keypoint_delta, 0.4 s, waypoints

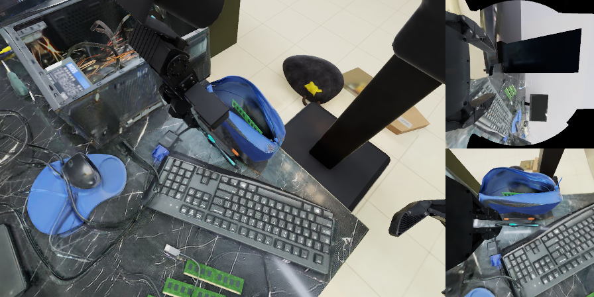R -56 478 312, 16 97 15, -74 22 -64, 18. L 333 426 -21, -81 28 -52, -54 -3 84, 108. Camera 565, 2 90 44, 100 -2 0

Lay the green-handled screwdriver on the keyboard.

R505509499502499502495501497
